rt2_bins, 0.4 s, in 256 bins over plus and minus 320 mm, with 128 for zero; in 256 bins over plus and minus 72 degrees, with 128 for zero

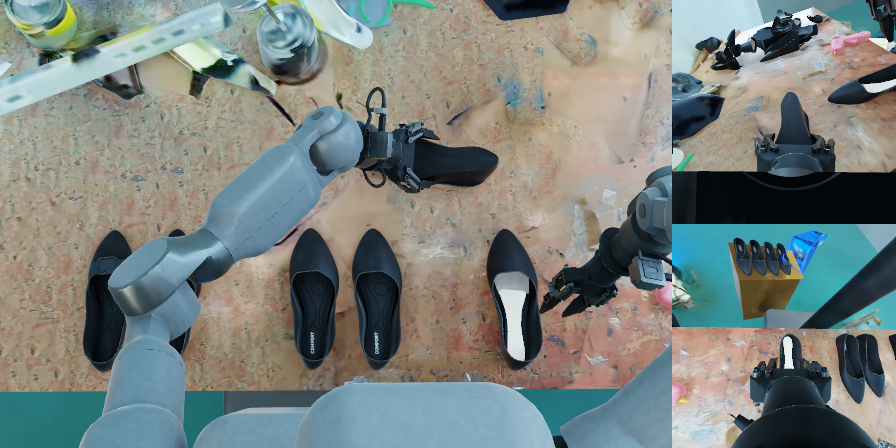R 232 -352 120, -37 32 -87, 12 95 29, 43. L 513 -170 56, 11 -69 -71, -98 6 -21, 80. Camera 118 15 1388, 20 0 -98, -1 -100 0

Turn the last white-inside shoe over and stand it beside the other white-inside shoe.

0 128 128 128 128 128 128 130 128 128 135 128 128 128 143
